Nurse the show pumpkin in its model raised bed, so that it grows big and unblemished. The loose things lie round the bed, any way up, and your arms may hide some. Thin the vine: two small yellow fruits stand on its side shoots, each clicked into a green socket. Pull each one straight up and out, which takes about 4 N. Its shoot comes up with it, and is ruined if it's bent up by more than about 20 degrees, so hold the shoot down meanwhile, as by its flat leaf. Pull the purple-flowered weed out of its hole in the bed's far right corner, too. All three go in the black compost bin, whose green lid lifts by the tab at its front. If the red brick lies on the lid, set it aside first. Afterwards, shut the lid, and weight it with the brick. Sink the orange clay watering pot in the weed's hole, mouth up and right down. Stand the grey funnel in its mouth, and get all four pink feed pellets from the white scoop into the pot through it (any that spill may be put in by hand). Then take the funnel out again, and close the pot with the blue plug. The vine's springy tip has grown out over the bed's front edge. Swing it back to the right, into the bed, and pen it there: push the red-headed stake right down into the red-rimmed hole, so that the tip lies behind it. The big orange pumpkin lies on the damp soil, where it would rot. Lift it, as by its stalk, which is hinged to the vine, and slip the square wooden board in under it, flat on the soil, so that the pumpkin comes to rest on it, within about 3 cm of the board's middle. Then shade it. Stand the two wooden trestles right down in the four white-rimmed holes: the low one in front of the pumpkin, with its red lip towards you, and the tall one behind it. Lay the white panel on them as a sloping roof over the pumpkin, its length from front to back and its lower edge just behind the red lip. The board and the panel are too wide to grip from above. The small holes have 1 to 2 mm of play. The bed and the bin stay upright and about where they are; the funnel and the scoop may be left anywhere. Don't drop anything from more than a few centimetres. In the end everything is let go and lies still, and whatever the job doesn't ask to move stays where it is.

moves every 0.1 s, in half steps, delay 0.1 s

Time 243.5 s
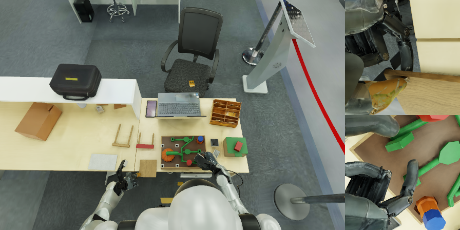C563 R541794320430571509512500599034e590768231 L444822304594506533507400498007e404755229

L498464499
L495492497e485490500
Le490494503
L496498501
L497498503
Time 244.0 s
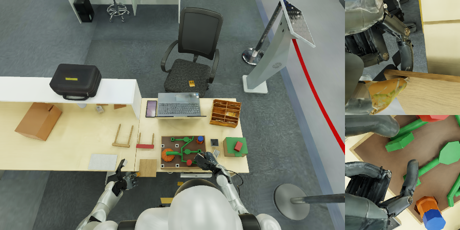C563 R541794320430571509512500599034e590768232 L444816304594506533507400498007e400752227

hold
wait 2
R503486503496490507507 L504482507502498501497
R506472507493482512507 L510466514503496503497
R508474523496484509505 L511460532
R504486528496484507500 L508464550502498499497e490492538
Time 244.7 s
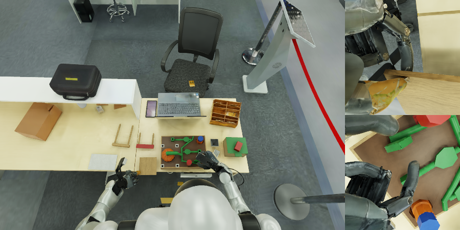C563 R541792320426567501505505600037e591768234 L445813306594507535509400497007e400752227

R504494522497488505500 L506468550e488490541
R485490527500490500500e484498538 L504470551
R463488531499486498500e468496550 L504468559499502498497
R470486525501490502500 L504476543
R462486519503492497500 L509490525
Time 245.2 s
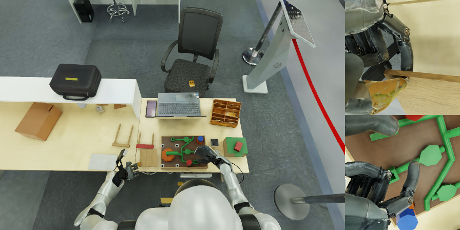C563 R537789327425565489492507599038e589767245 L446804319593506535508400497006e399751237

R442486516504492493500 L514504515499500496497
R434480516505492495500 L517506516e503496526
R435484514506494492500 L513502509e496492522
R430486511507494490500 L500498506
R432486509506494492500 L496500501
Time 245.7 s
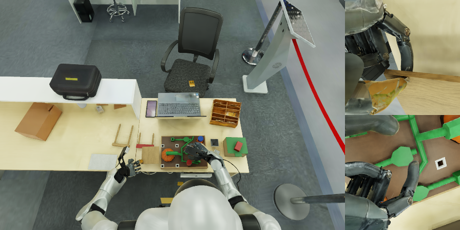C563 R523787330430570487486504599038e582766253 L449804323594504535506400497006e400750241

R440494506507496490500
R447500504509496489500
R453502503507496490500
R466500503504498493500
R476506503505498495500
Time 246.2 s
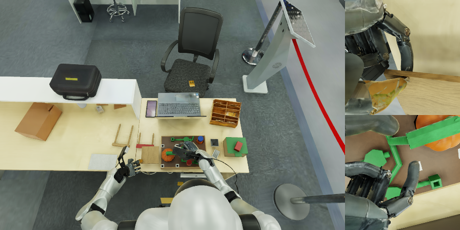C563 R509786332437577489483500599038e574763257 L449804323594504535506400497006e399750242

R484512502506500492500
R485512500504500493500
R485508500503498495500
R490508501503498497500
R490506503505500496500
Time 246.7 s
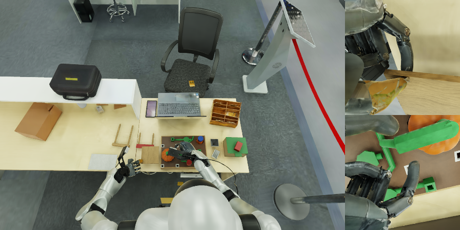C563 R505789332442581492482498598038e572762258 L449804323594504535506400497006e399750242

R492506500
R490506501503498497500
R492506500
R494502502
R498498501
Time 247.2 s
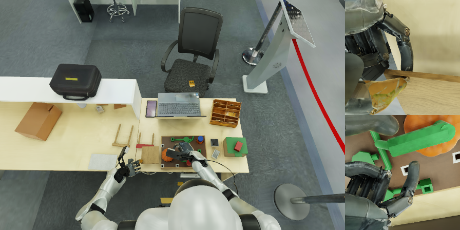C563 R503791332444583493482496598038e571762258 L449804323594504535506400497006e399750242

hold
hold
hold
hold
R498508501
R496514501
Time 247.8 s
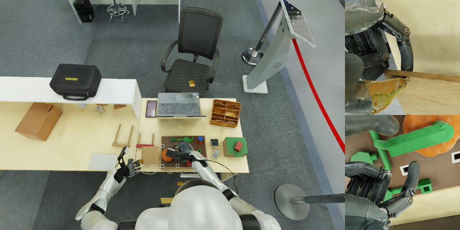C563 R503791332444583494482495598038e570762259 L449804323594504535506400497006e399750242

R494516500
R494512502
R496512501
R496512501499500498500
R496512499
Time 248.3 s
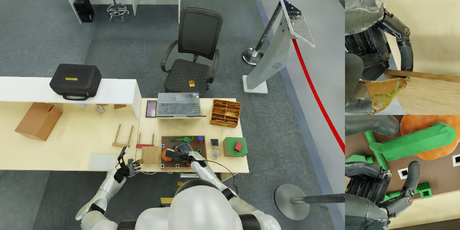C563 R502795332444583493482495598038e570762259 L449804323594504535506400497006e399750242

R496506499
Re508500508
Re508500508
R505502503
hold
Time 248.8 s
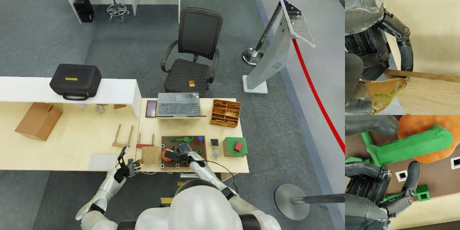C563 R501796332445583493481495598038e570761260 L449804323594504535506400497006e399750242

R502502501500500500460
R500502500500500500460
R500502500500500500483
R501500502500500500482
R501500502500500500482
R508494500500500515490
R515488500500500529490
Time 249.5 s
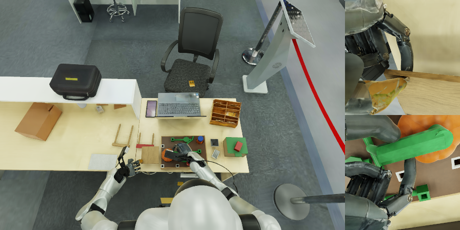C563 R501796332443582493481495598022e571762260 L449804323594504535506400497006e399750242

R519486503501502533490
R519488501501502533490
R521488502500502535490
R521490502500500535490e530506496
R519494501499500527490e527504501
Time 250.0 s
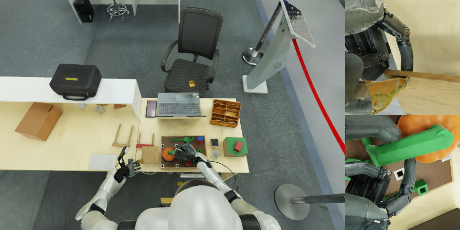C563 R505792332421560493484490598022e576764256 L449804323594504535506400497006e399750242

R515496502501502518490
R515496502500502516490
R513496501500500515490
R507498502500500508490
R505500503
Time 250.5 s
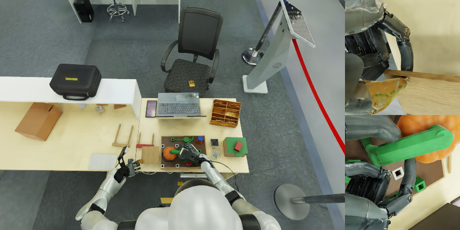C563 R508791332412546493486487598022e579764256 L449804323594504535506400497006e399750242

hold
hold
hold
L527502501
L556504499
L577502499
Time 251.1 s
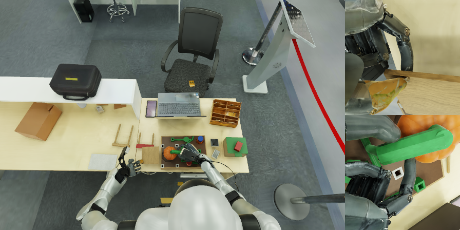C563 R508791332411545493486487598022e579764256 L451805322593506536507400498006e401751242

L578500503501504498497
L576498504
L568496506
L547494504
L540494503
